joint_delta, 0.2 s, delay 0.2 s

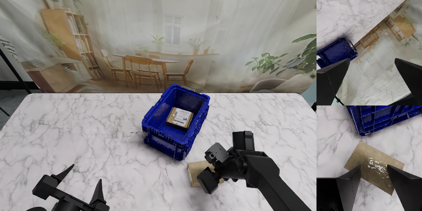R joints -5 94 60 -34 -20 -39, 366 -195 78, 38 31 -87, 62 -79 -1, 50. L joints -3 34 19 0 2 -142, 285 203 198, 96 -8 -26, 22 78 59, 86. Camera 87 -10 707, 69 1 -73, 2 -100 0

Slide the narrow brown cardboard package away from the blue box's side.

R504521491531501501501 L461528536455494501499
